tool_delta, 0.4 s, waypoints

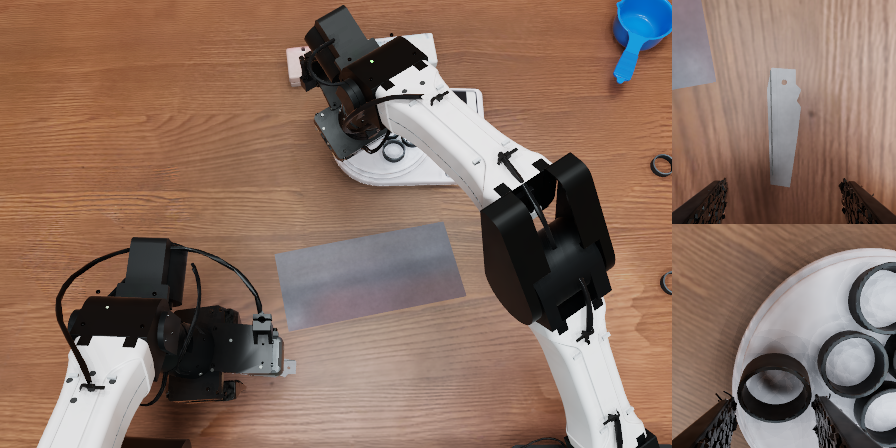R 8 845 428, -13 97 22, 84 -1 54, 30. L -134 834 115, 38 93 0, 2 -1 -100, 50. Camera 901, -1 94 33, 100 1 0

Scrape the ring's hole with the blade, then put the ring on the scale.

R501500500500501501470 L502496497502501500501
